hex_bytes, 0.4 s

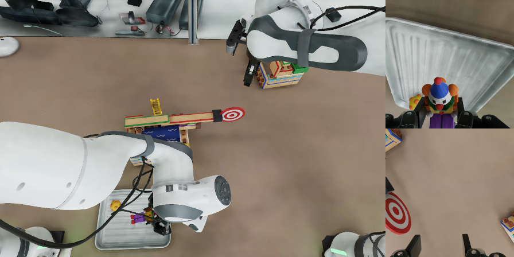R 204 663 541, 0 100 0, 38 0 92, 55. L -140 829 99, -61 79 -7, 24 10 -96, 40. Camera 904, 0 89 45, 100 -1 0

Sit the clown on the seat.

8008008008008008005CE80D485653987A872EAFFF
